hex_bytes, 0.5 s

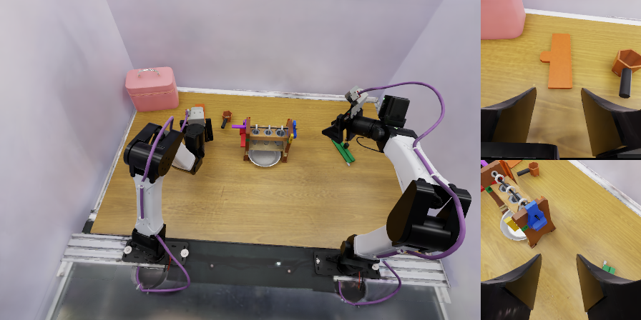R 312 638 551, -66 38 66, 71 -1 71, 51. L -159 793 673, -10 17 98, 99 -1 10, 64. Camera 843, 1 84 54, 100 -2 0

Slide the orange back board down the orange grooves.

8008008008008008006657408109547F9800804445
